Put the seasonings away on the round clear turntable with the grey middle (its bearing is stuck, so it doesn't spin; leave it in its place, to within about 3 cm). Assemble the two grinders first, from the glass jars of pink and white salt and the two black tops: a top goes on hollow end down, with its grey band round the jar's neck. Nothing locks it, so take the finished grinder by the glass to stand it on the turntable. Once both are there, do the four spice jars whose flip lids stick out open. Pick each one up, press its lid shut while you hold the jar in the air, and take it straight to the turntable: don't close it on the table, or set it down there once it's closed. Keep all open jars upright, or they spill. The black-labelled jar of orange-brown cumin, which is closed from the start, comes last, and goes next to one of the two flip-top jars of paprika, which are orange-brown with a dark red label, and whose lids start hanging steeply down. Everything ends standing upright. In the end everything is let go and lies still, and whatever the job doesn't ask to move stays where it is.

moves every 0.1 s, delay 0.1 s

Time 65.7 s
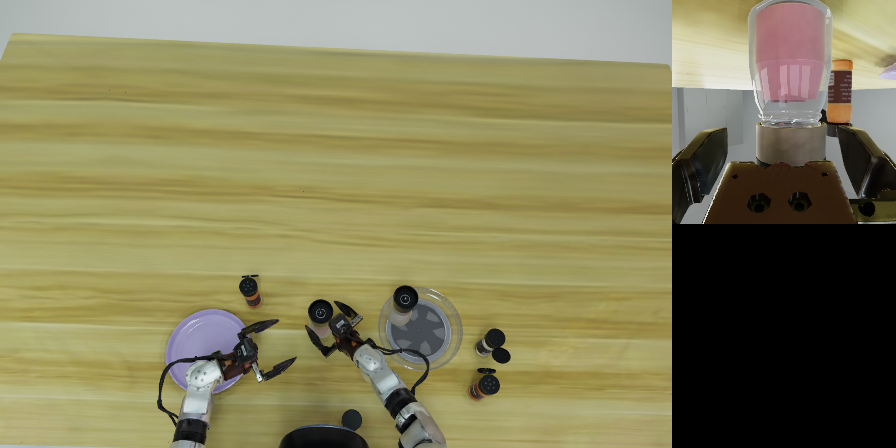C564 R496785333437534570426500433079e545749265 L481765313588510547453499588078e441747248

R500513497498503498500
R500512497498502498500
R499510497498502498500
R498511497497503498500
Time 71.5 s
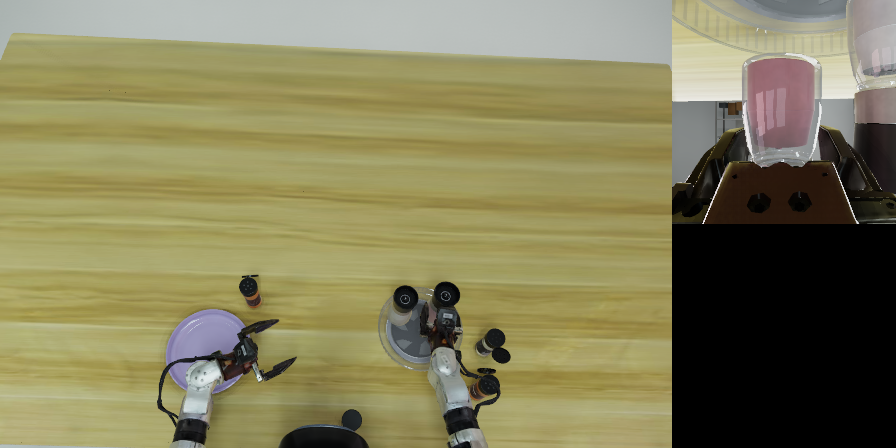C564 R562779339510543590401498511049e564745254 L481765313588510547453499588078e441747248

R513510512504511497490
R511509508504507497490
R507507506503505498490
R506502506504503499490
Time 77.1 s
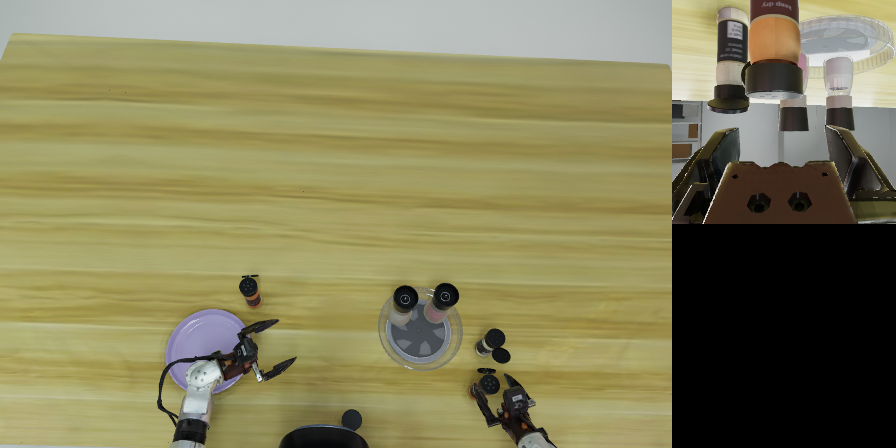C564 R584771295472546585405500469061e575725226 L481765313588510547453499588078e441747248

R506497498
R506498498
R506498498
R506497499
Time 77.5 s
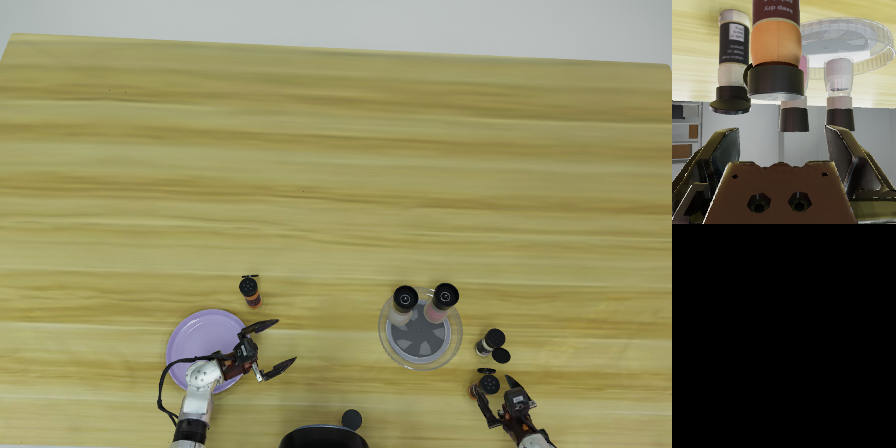C564 R585771295472546585405500469061e575725225 L481765313588510547453499588078e441747248

R505498499
R504499499
R502499500
hold
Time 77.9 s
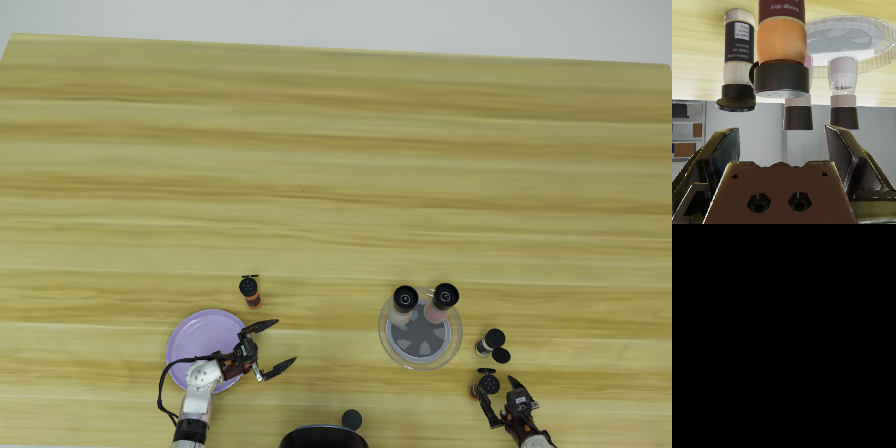C564 R586770295474545585404500471061e575725225 L481765313588510547453499588078e441747248

hold
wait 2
R499512501500499500505
R499523502500499500505
R499523499
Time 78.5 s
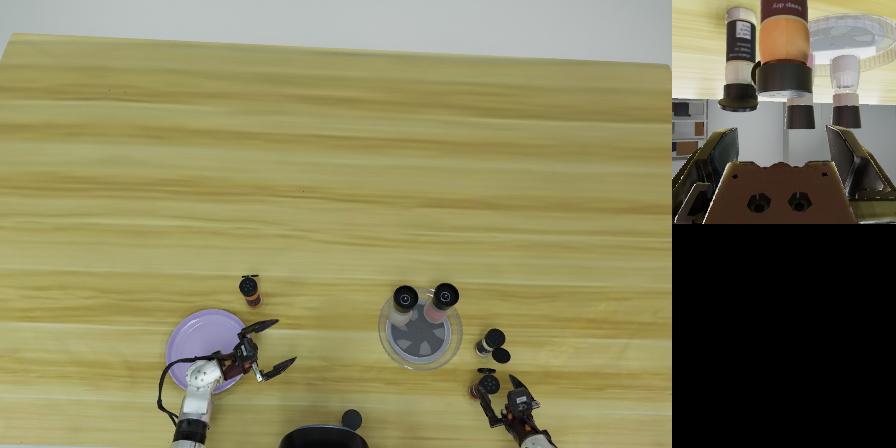C564 R586771296474544586404500471064e575726226 L481765313588510547453499588078e441747248

R499524496497499499500
R498523498
R497523500
R497520498
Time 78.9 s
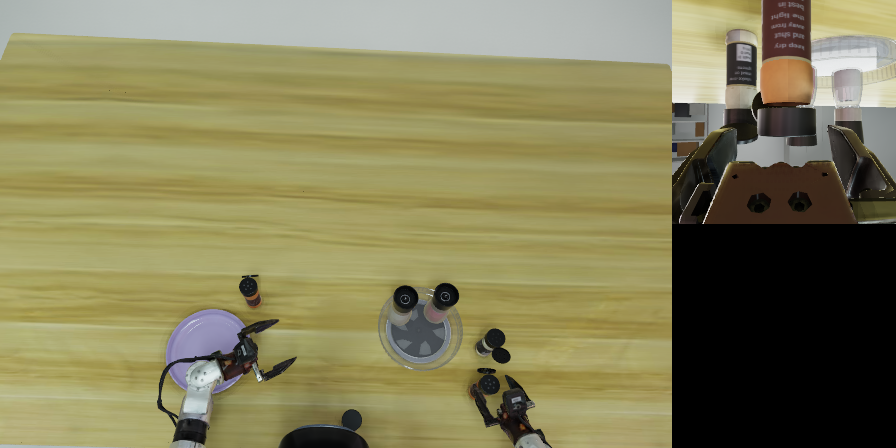C564 R586778297474544586404499472065e573732229 L481765313588510547453499588078e441747248

R497514497
R497512498
R497512499
R497512500
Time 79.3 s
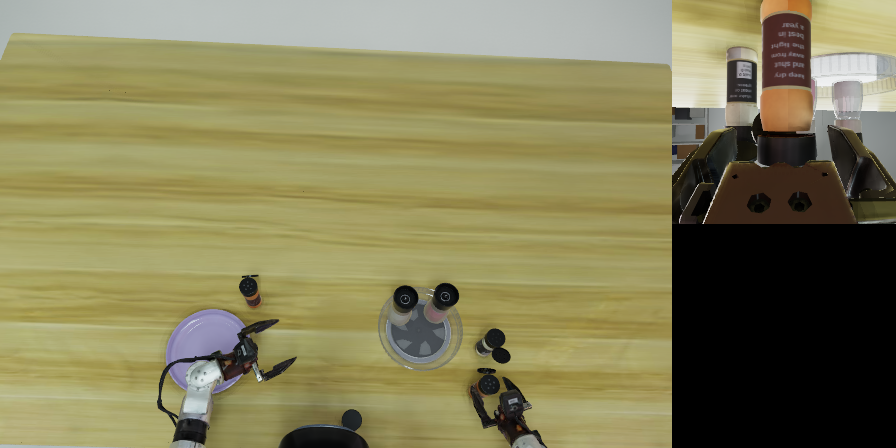C564 R586783296474545586404500472065e572736232 L481765313588510547453499588078e441747248

R497512499
R496512499
R496511499
R496508499
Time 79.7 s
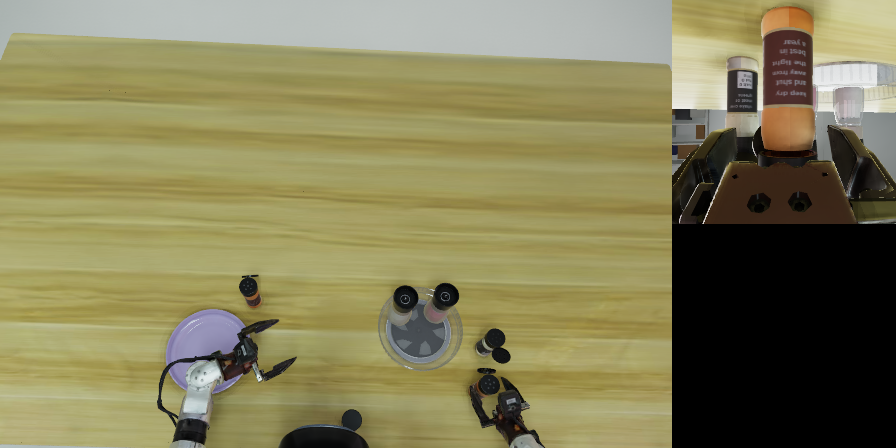C564 R586786297475545586404500472065e571738234 L481765313588510547453499588078e441747248

R496506499
R495504499
R495504500
R495503500
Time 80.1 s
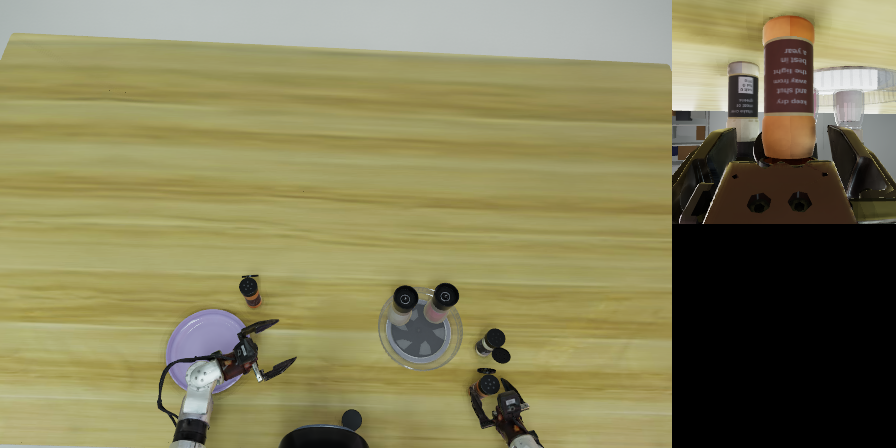C564 R587786296475545586404500472065e570738235 L481765313588510547453499588078e441747248

R495503500
R496503500
R497501500
hold
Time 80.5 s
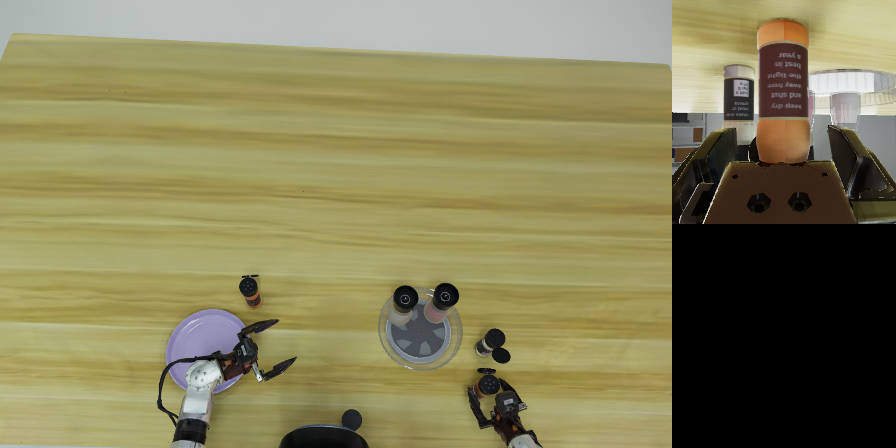C564 R585787296474546585404499471065e570739235 L481765313588510547453499588078e441747248

hold
hold
hold
R501501499500500500460 L511501501499501501460
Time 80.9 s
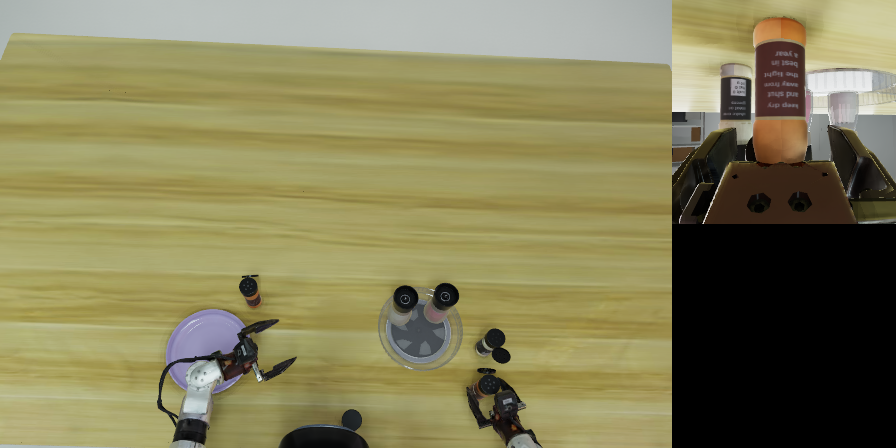C564 R585787296473545585405499470065e570739235 L481765313588510547453499588078e441747248

R501500500500500500460 L522502502498503502460
R501500500500500500460 L530502502498505504460
R500500501500500500464 L531503502498505504460
R500500501500500500464 L530503501498505504467
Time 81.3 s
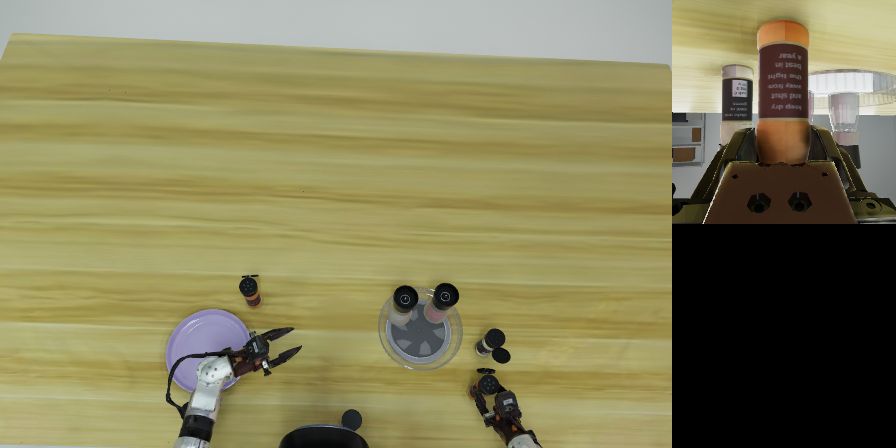C564 R585787296473546585405500470037e570739235 L487765314589514544456499590024e442748249

R500500500500500500465 L529503501498504504485
R491487500500496500490 L528503501499504504500
R483474499500492500490 L528503500499505504500
R484476502501493501490 L520502500499504502500
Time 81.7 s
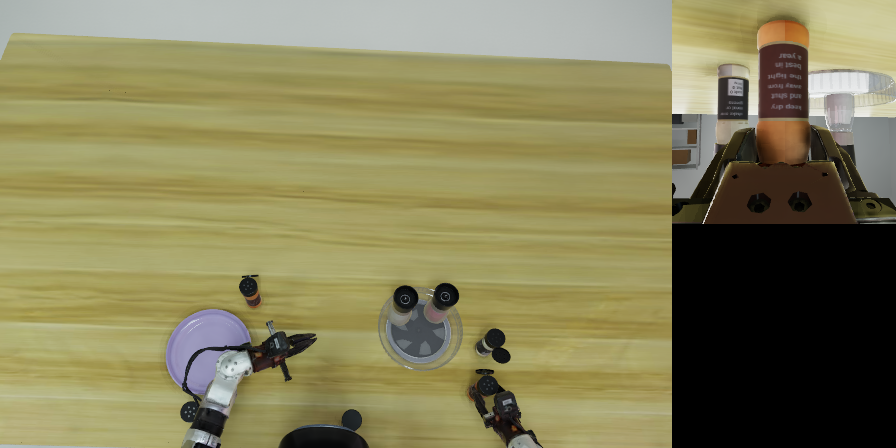C564 R584786295470548583406500467037e571737233 L496766315590518540460498592000e444749252

R476480507503494502490 L518502499499503502500
R470485504503493501490 L520502500499503502500
R464485500502491501490 L522501500499504503500
R461487503502490500490 L524502500499504503500
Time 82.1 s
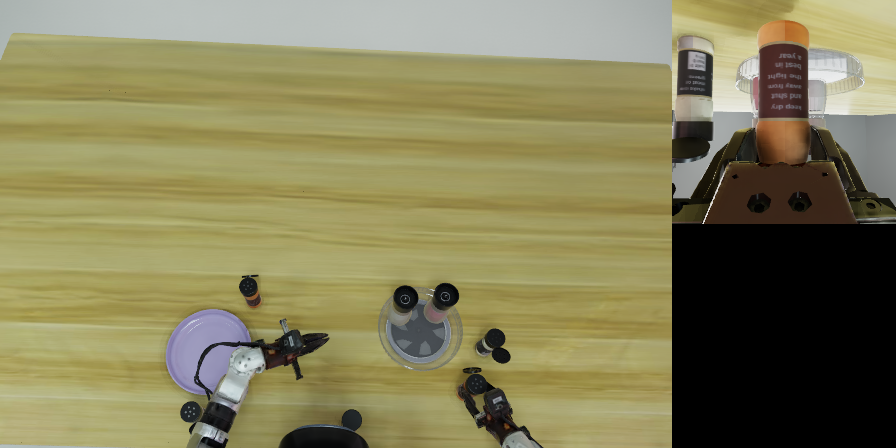C564 R575779295462547580409499458037e573731228 L503766315591522536463499593000e447750255

R459490504501490500490 L525503500498504504500
R459491505501490500490 L526503500499504503500
R462490510501494500490 L525502500499504504500
R464488515 L525502500499504504500
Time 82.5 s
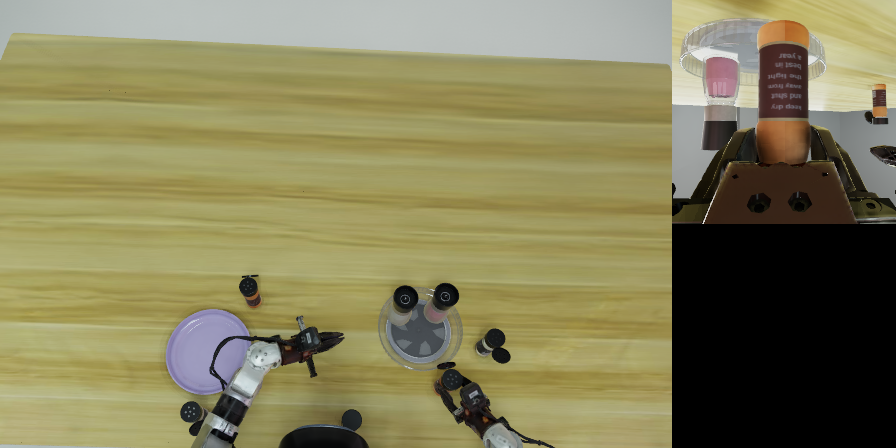C564 R560776297453546576415499447037e574729227 L512766315592525532468499595000e451750260

R466488517 L523503500498504504500
R468486522 L525503500498504503500
R473487523 L525503500498504503500
R478488521 L523503500499503503500
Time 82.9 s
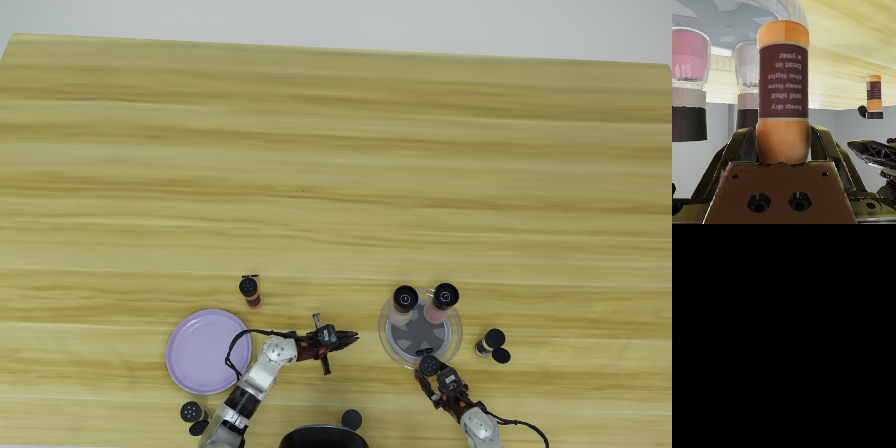C564 R549771305453546575416501446037e575729230 L519767316592529527472500596000e454750264

R483491516 L518503500499502503500
R485491513 L516502499499502502500
R487491510 L514501500
R488491508 L513500500
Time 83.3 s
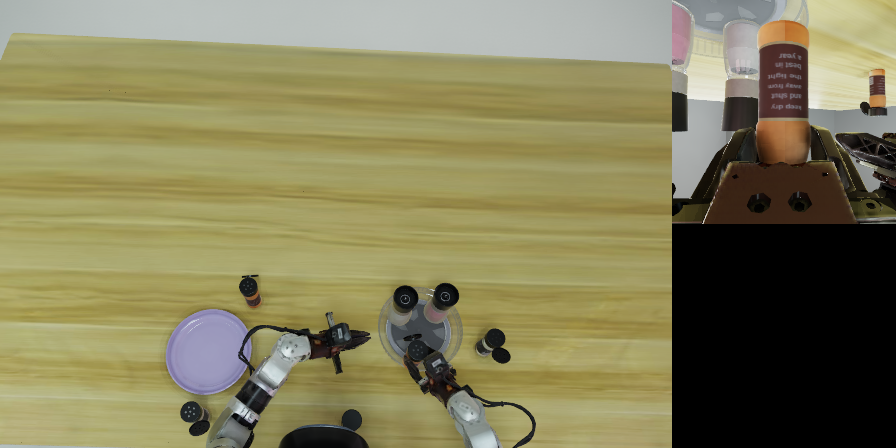C564 R544769310453547575415501447037e576730234 L524768316591532525473500596000e458750266

R490492507 L511500500501502501500
R492492507 L511500499
R492492507 L510499499
R492492506 L511498499500501501500
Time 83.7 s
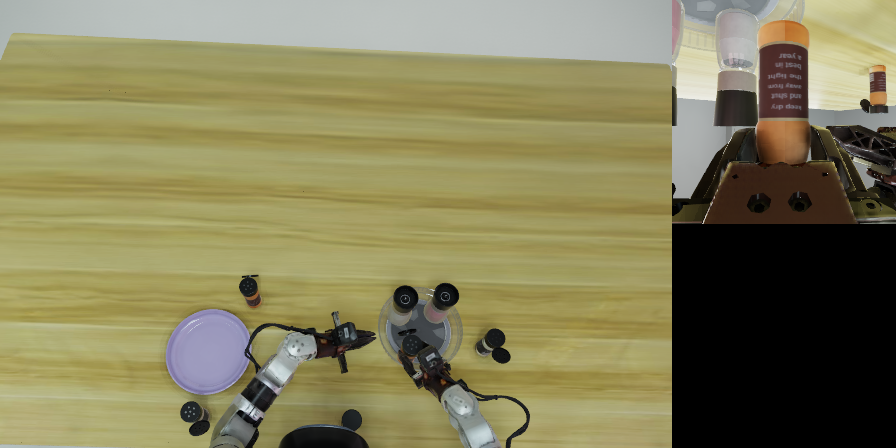C564 R542768312453547575415501447037e576730236 L527768316591533524474500597000e460750268

R491491506 L511498500
R493492505 L509499499
R495494504 L506499499
R497495503 L504498499
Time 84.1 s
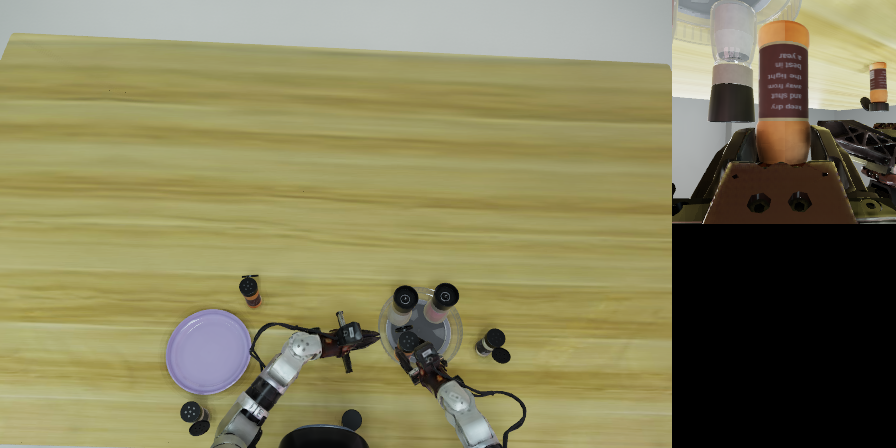C564 R540767313453547575415500447037e576731237 L529768316591533524474501597000e461750268

R497495503 L504498499
R497495503 L505498499
R498494503 L505498499
R498495502 L503499499
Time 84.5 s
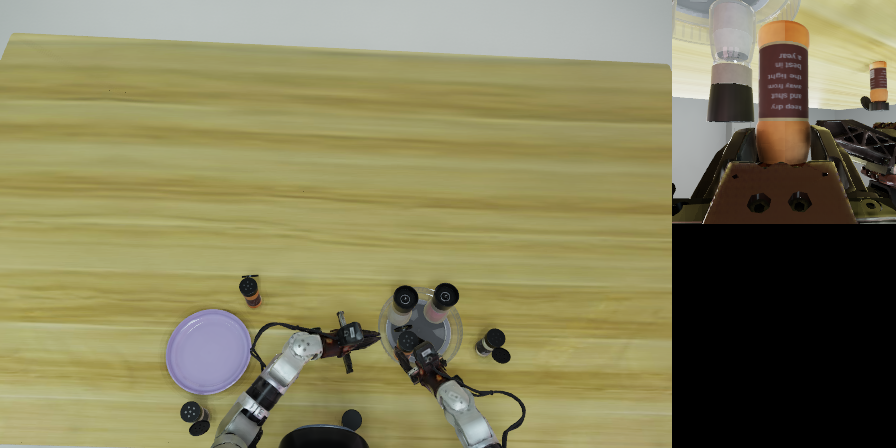C564 R540766313453547575415500447037e576731238 L529768316591533524474501597000e461750268

R499496502 L502499499
R500497502
hold
hold
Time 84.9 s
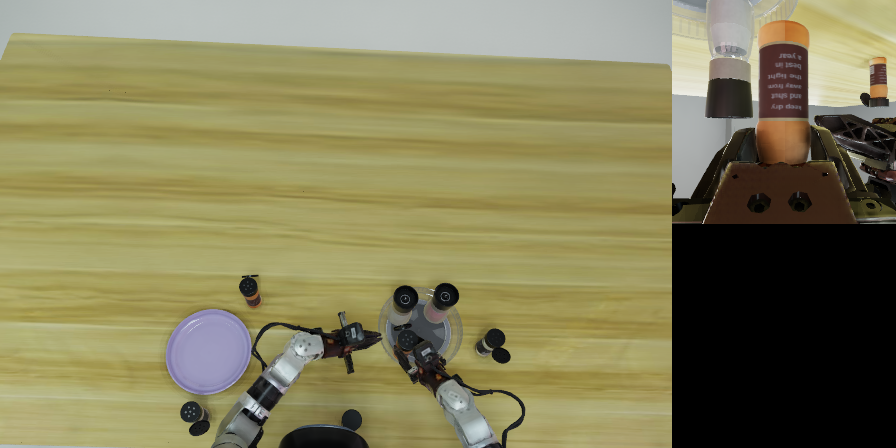C564 R540766314453546575415500447037e576731238 L529768316591534524475500597000e462749269

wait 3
L512501504500502499500
L524503508500504499500
L527507508
L522511506
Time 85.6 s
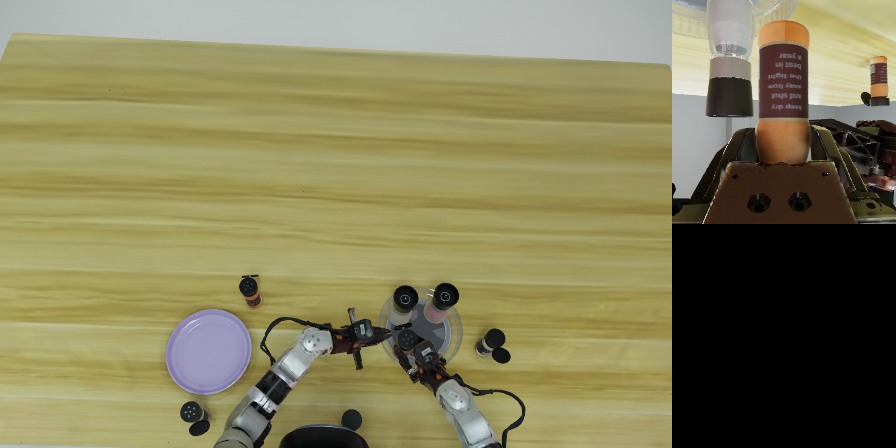C564 R540765314453546575415500447037e576731238 L536767317593531521478500597000e466748271

L514502504
L508491504
L501487508
L500484512
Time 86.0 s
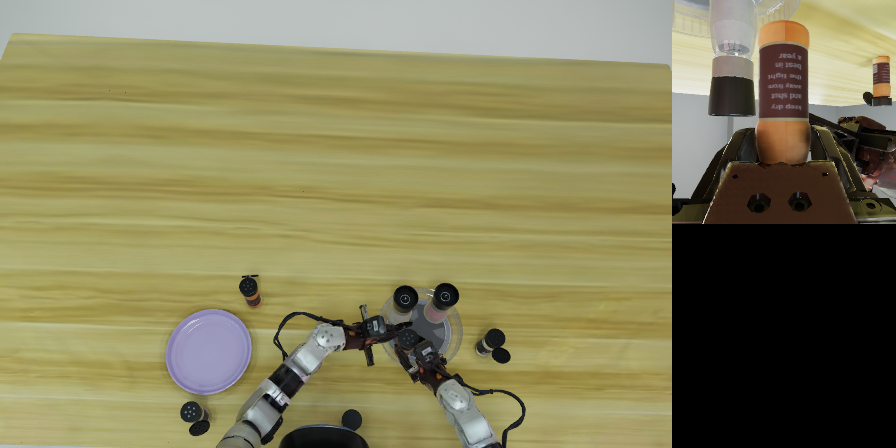C564 R540765314453545576415501448037e576731238 L540768319592534521478500597000e470746275

R499503498 L499479515
R499502498 L497479515
L496479511
L496478508
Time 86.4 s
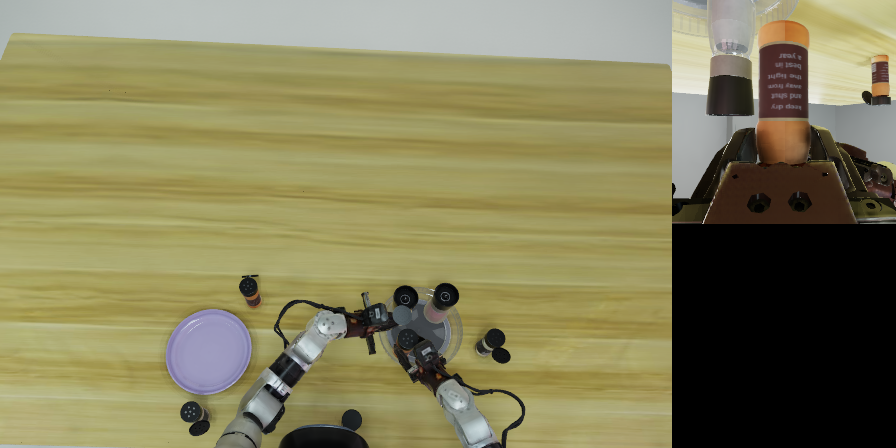C564 R540765314453545576415500447037e576731238 L540760324592534521478499598000e471743279

L497476501
L499475495
L501478488
L502481484
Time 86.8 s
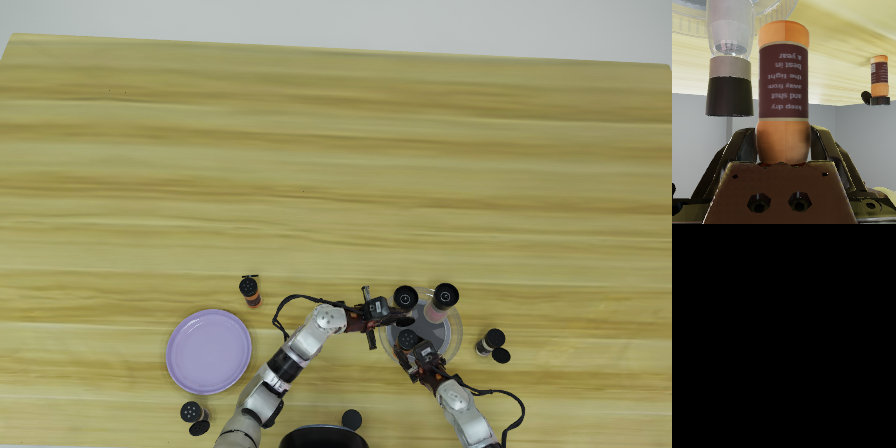C564 R540765314453545576415500447037e576731238 L541752323592533520479499598000e470742280

L503489480
L504496477
L506504478
L507508480
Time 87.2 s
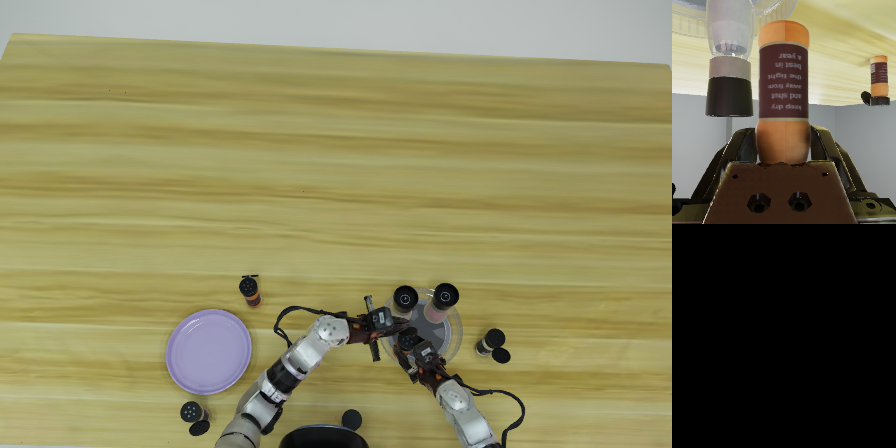C564 R540765314453545576415500447037e576731238 L542749317592533521478500598000e470744277

L505512486
L504514490
L503512495
L501510497
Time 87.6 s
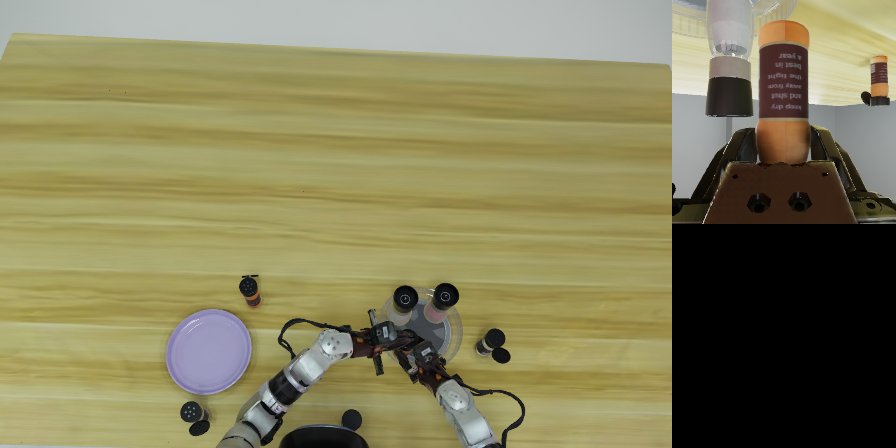C564 R540765314453545575415500447037e576731238 L543752311592533520479500598000e470747274

L500508499
L499506500
L495497500
L490487499
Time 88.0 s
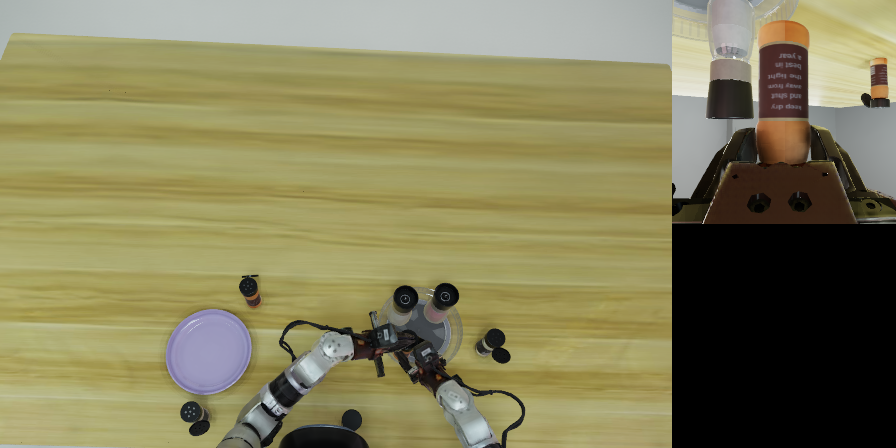C564 R540766313453546575415500447037e576731238 L544753311593532520479499598000e470747273

L486485498
L486488499
L488493498
L490496499
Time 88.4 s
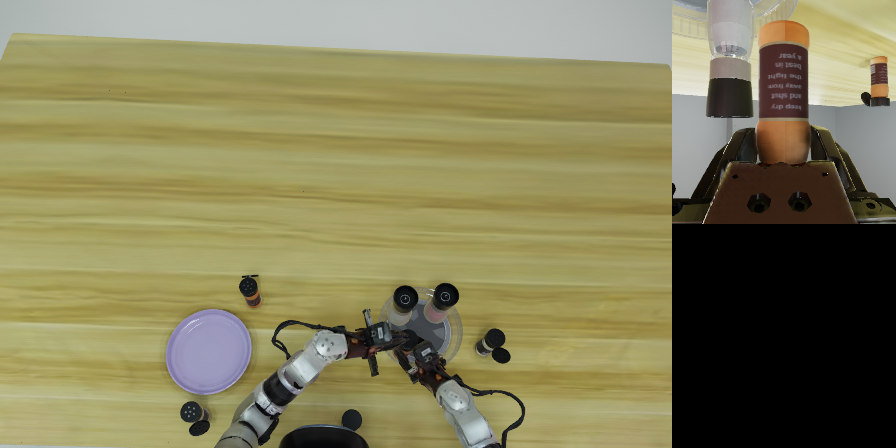C564 R540765314453546575415500447037e576731238 L540749311592533521478498598000e468747274

L491497499
L491497499
L490497499
L491498499
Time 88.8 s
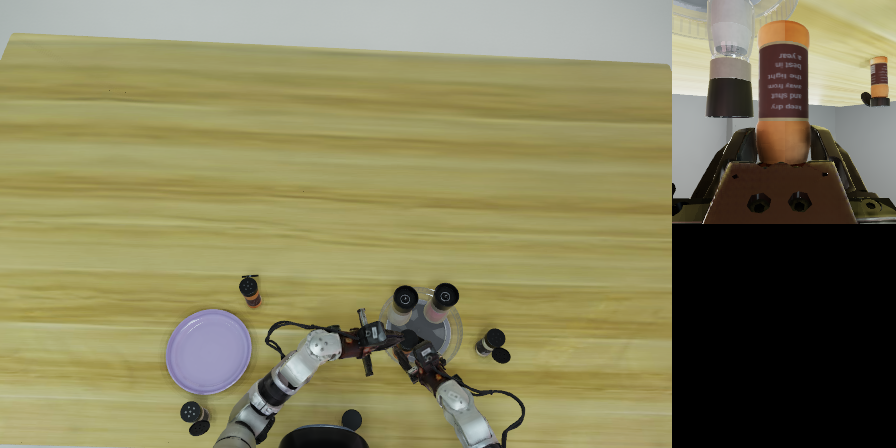C564 R540765314453546575415500447037e576731238 L537747310592533521478498598000e466747274

L494500499
L496501500
L497502501
L497502501
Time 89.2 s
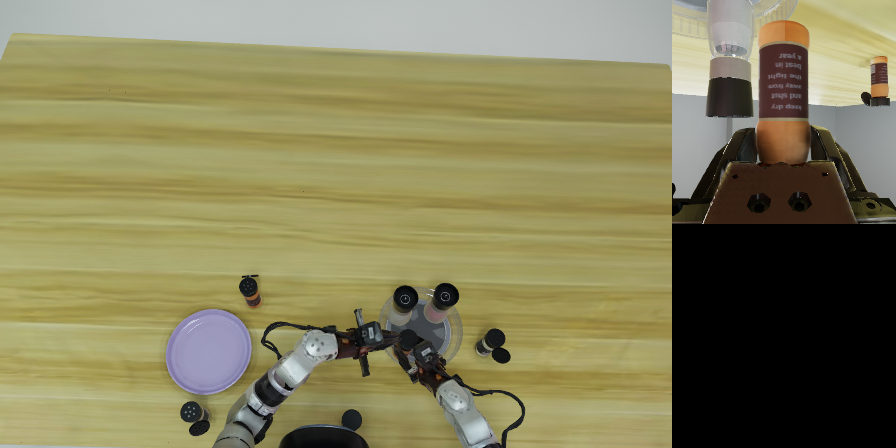C564 R540765314453546576415500447037e576731238 L536746310592533521478499598000e465747274

L497502501
L497502501
L498502500
hold
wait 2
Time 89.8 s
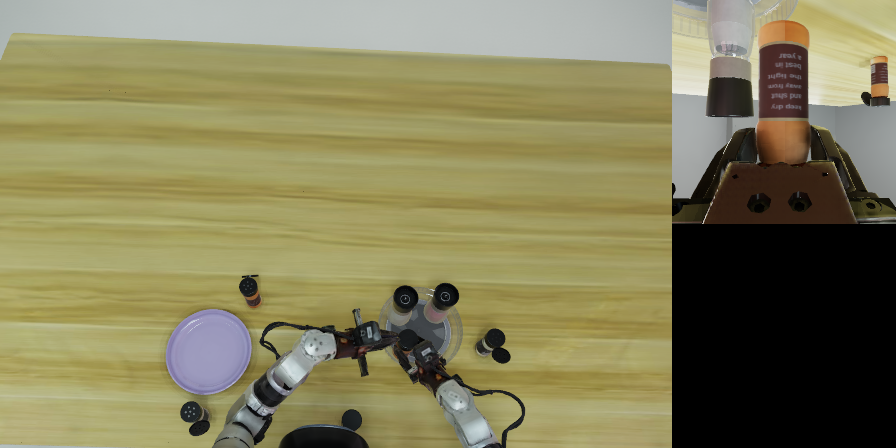C564 R540765314453546576415500447037e576731238 L536747310592533521478500598000e465747274

hold
R511504511500504500490
R521507522500508500490
R519508518499508500490
R520512517498510500490
R523514521498513500490
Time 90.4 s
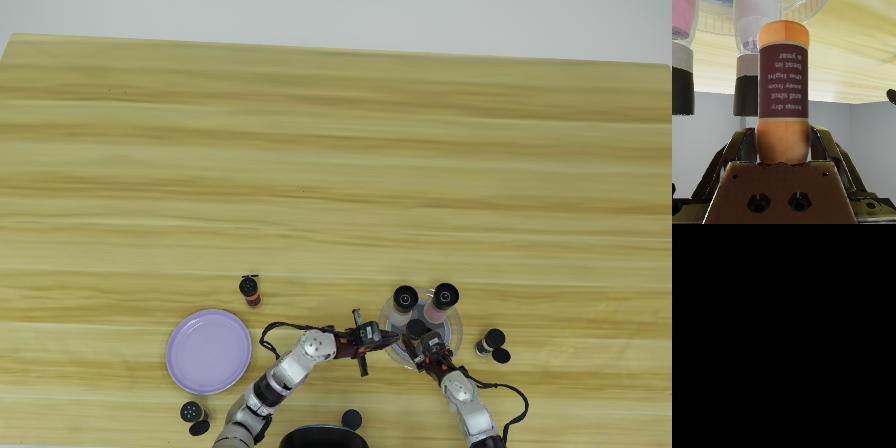C564 R545766320458544579412501453037e575733241 L535747310592533521478500598000e465747274

R523513523499513500490
R521521518498513500490
R517526515498512500490
R515526513499510499490
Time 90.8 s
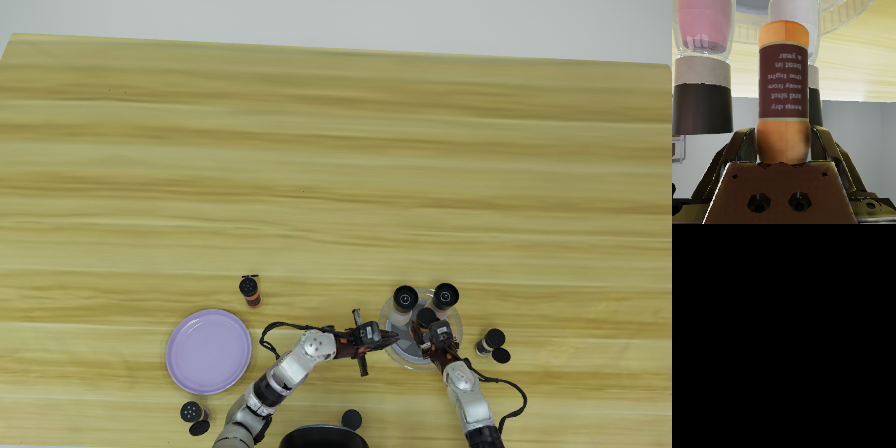C564 R551771327470544585406498467037e572737245 L535747310592533521478500598000e465747274

R510516508499506498490
R506515502499502498490
R501515500
R500516500
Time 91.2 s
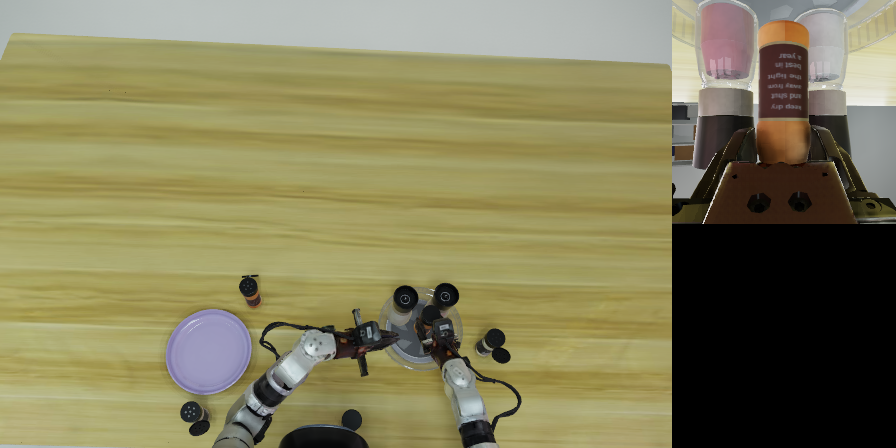C564 R555777330477545586403499475037e569741247 L535747310592533521478500598000e465747274

R499514500
R499509500
R499508500
R498508500
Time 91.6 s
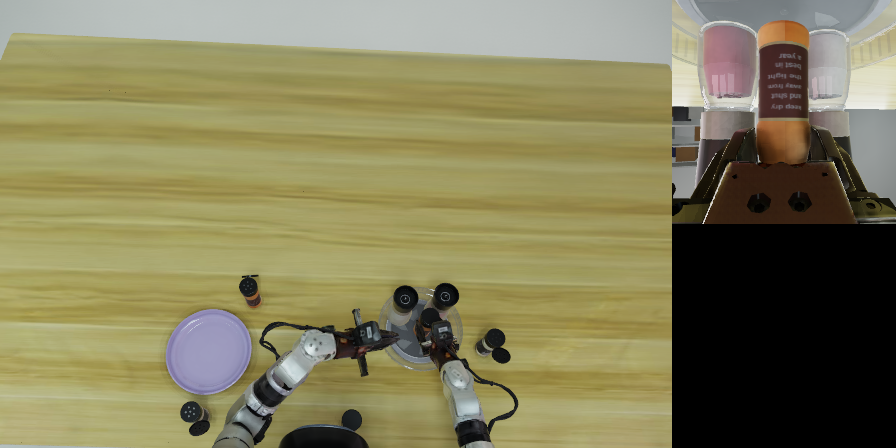C564 R555781330477545586403499475037e567742248 L535747310592533521478500598000e465747274

R498510500
R498510500
R498508500
R498505500
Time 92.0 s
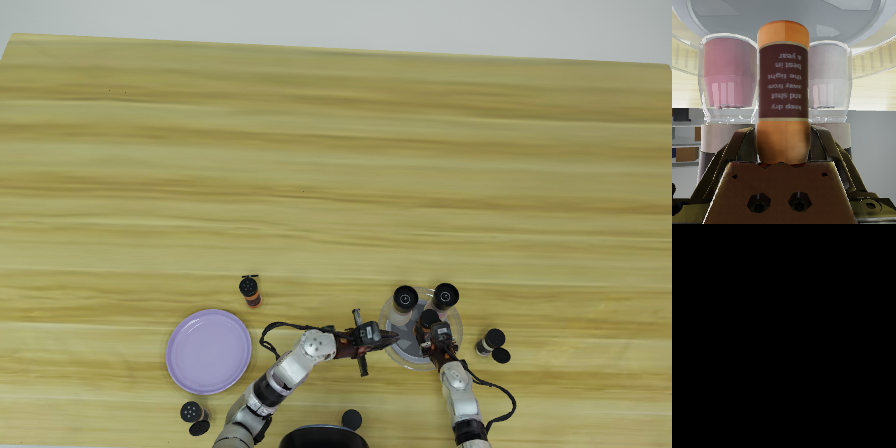C564 R556784330477545586403499475037e566743249 L535747310592533521478500598000e465747274

R497502500
R497501500
R496501500
R496501500
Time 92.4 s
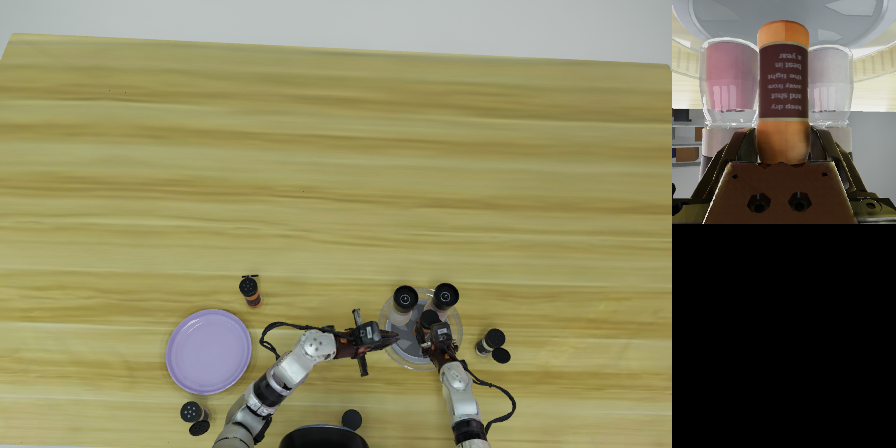C564 R556784330477545586403499475037e566744249 L535747310592533521478500598000e465747274

R498501500
hold
hold
hold
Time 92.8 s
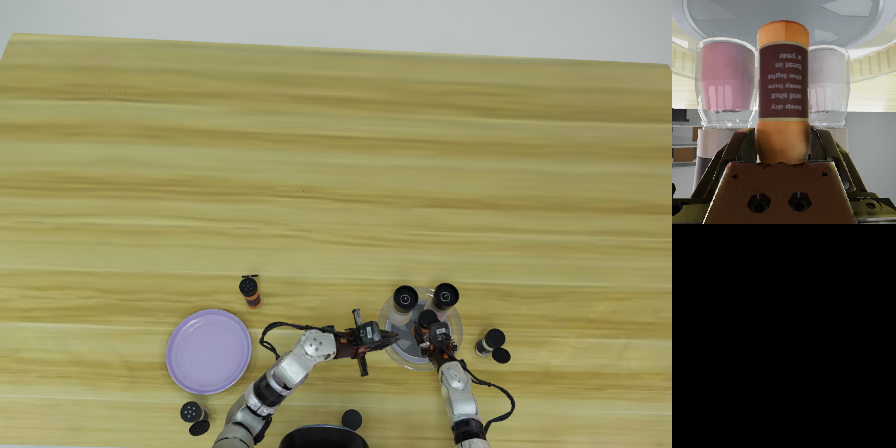C564 R555784330477546586403499474037e566744249 L535747310592533521478500598000e465747274

hold
R500500500500500500514
R500500500500500500513
R500500500500500500511
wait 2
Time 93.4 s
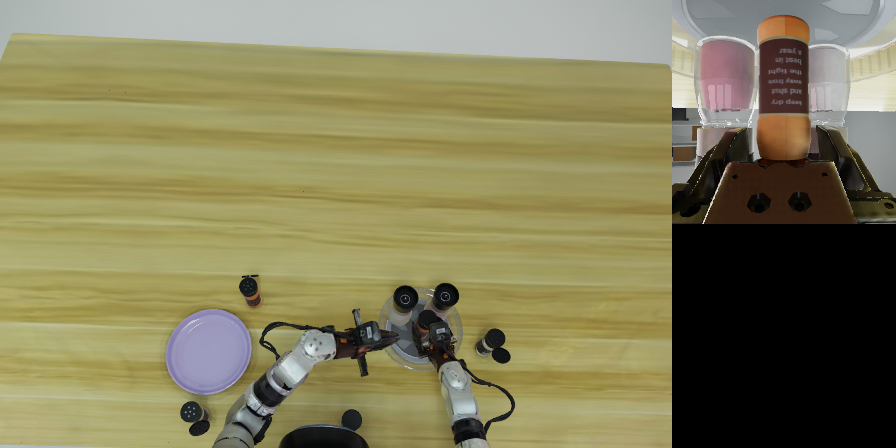C564 R555784330476545586403500474048e566744249 L535747310592533521478500598000e465747274

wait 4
R503503489500506500500
R506504478501511500500
R507502474502516500500
R508498477504519500500
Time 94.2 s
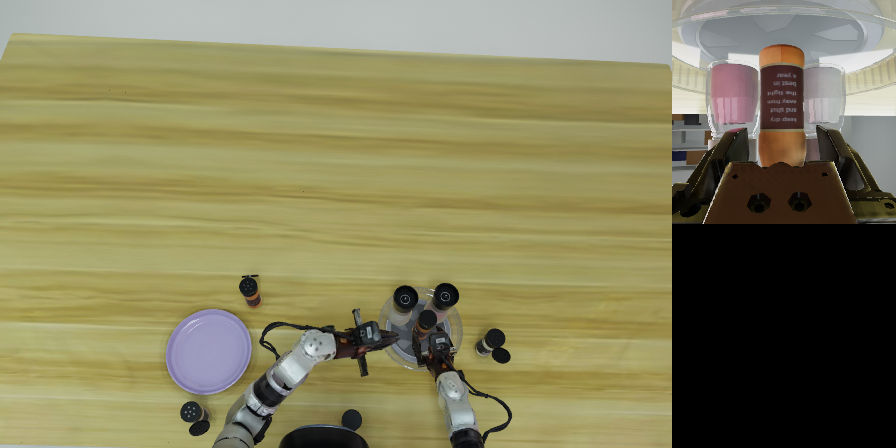C564 R556787324484547587402499482048e565745244 L535747310592533521478500598000e465747274

R508498478504521499500
R509499477504522499500
R509499477504522498500
R510499476503521498500
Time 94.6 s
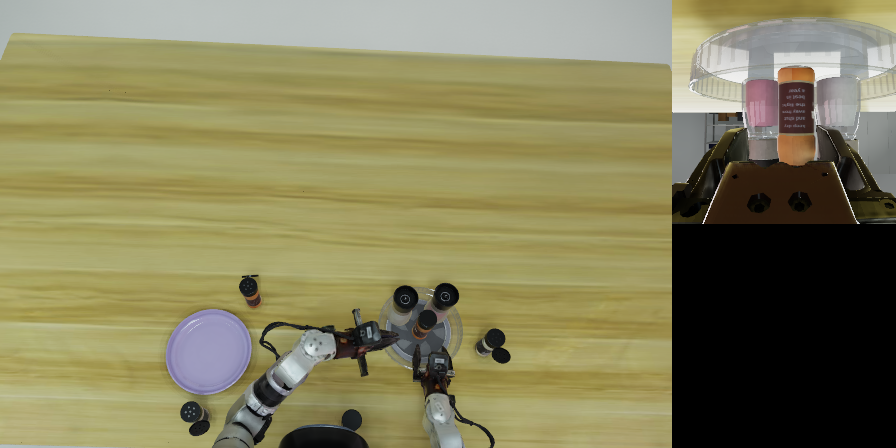C564 R558788316507545589400500508048e561747234 L535747310592533521478500598000e465747274

R510500475503521498500
R510501474503521499500
R514502480503522499500
R519502487502521498500
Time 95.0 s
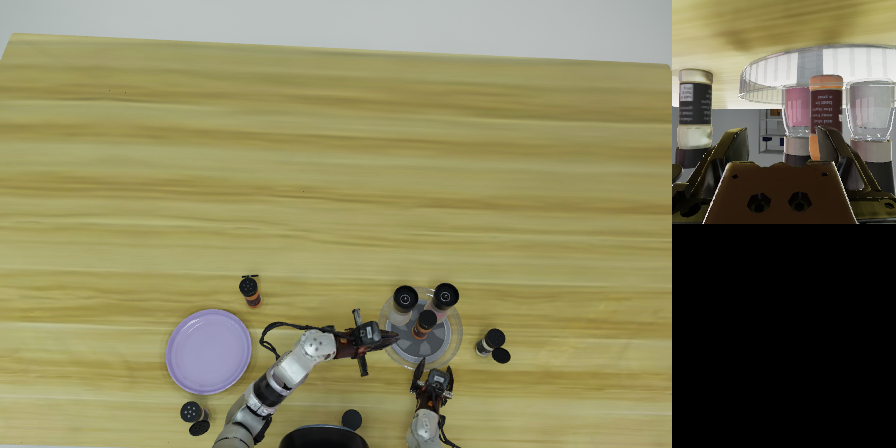C564 R562789308531542585406500534048e555749229 L535747310592533521478500598000e465747274

R523503498501521498500
R525503506501521498500
R525500510501522499500
R526499508500522499500
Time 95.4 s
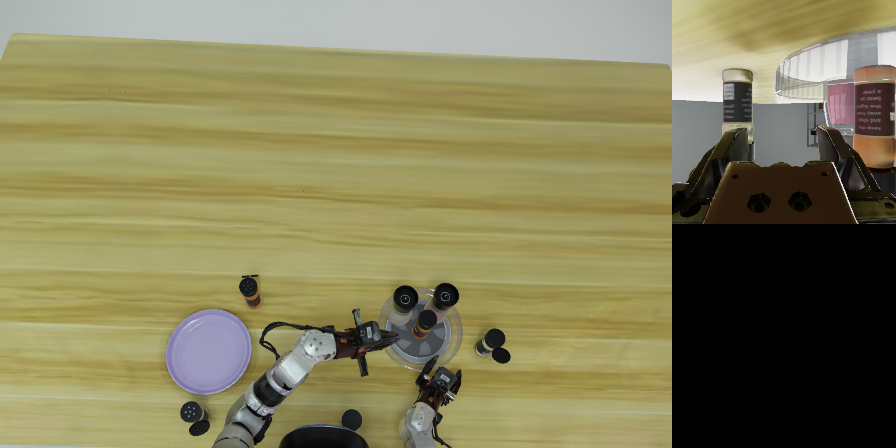C564 R570789309552539576418500557048e550752232 L535747310592533521478500598000e465747274

R524498507500521499500
R520500505499518500500
R516500504499515500500
R509501500498508500500
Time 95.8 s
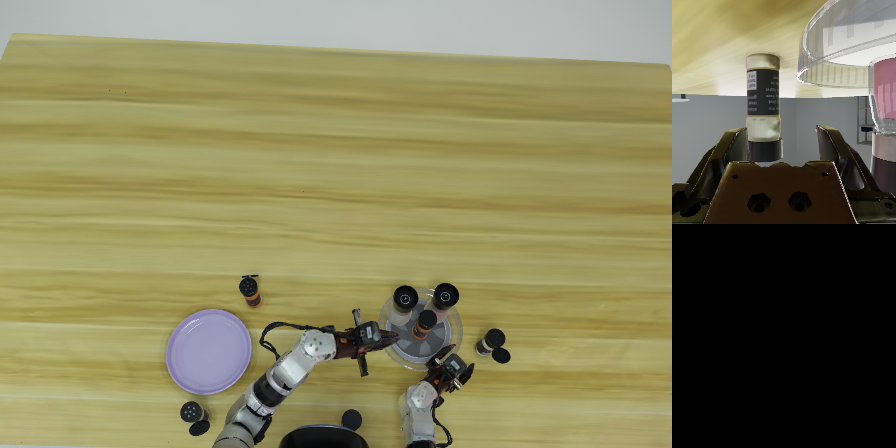C564 R578787313569537562434499575048e547754241 L535747310592533521478500598000e465747274

R506502500499506500500
R505501502499506500500
R506500503500507500500
R506499503500506500500
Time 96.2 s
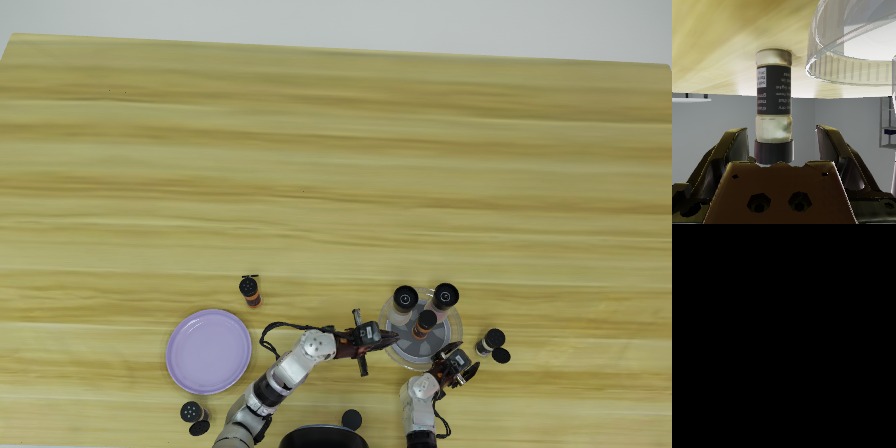C564 R582786314576537554442500581048e546754246 L535747310592533521478500598000e465747274

R505499502500506500500
R505498503500506500500
R503499503500505500500
hold
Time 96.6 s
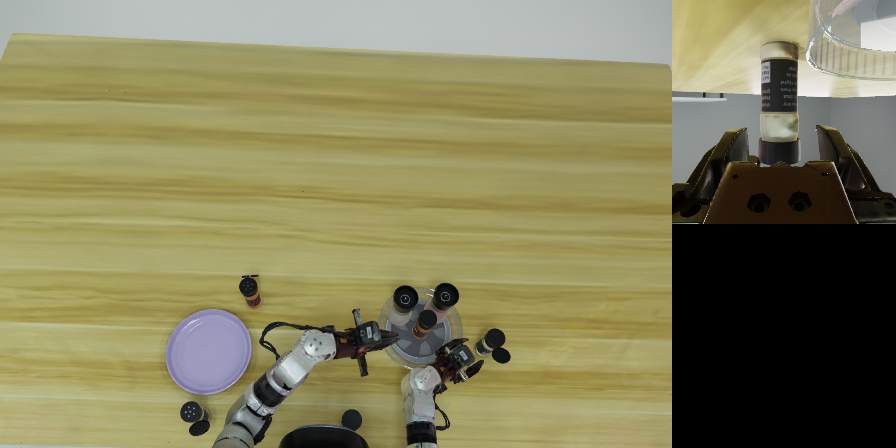C564 R584786315579537549447500585048e546754249 L535747310592533521478500598000e465747274

hold
R498500500
R497500501
R497500501
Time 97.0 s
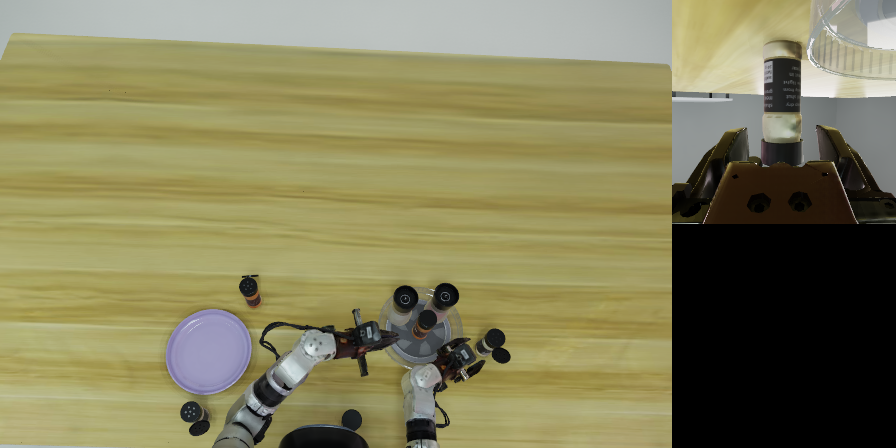C564 R585786315580537547449500586048e546754250 L535747310592533521478500598000e465747274

R498500501
hold
hold
hold
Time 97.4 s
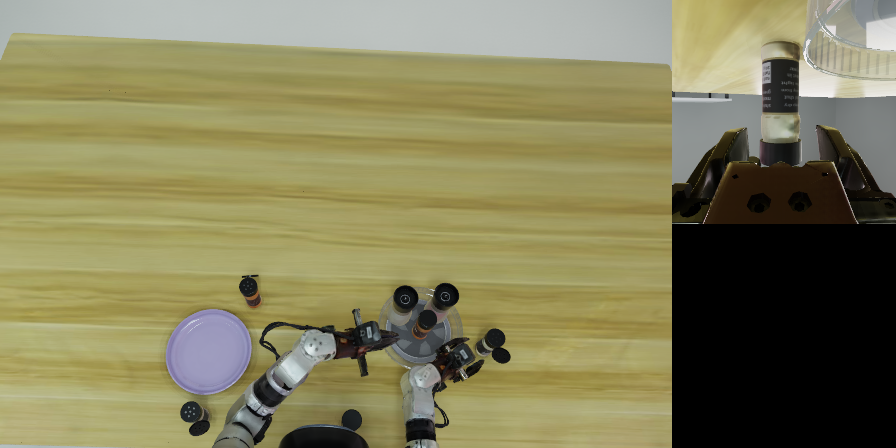C564 R584786315580537548449500586048e546754250 L535747310592533521478500598000e465747274

hold
R508504505500500500518
R515509509500500500518
R515509506500500500509
R515511502
